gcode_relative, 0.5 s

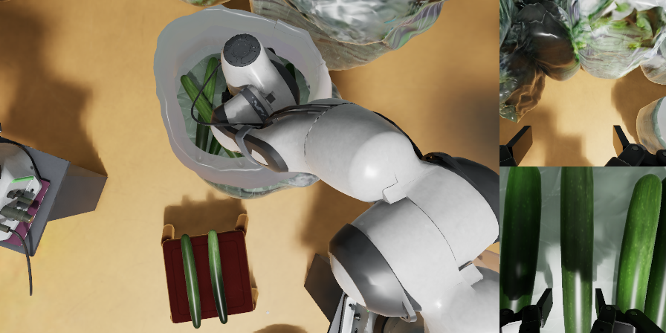R 370 -9 414, -7 -15 -99, 33 -94 12, 52. L 350 536 888, 46 2 -89, 2 -100 -2, 88. Camera 169 -14 1431, 5 -4 -100, 35 -94 6

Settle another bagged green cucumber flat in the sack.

T1 G91 G1 X-0.1 Y-0.3 Z-0.1 A0.0 B0.0 C0.0 S51.6
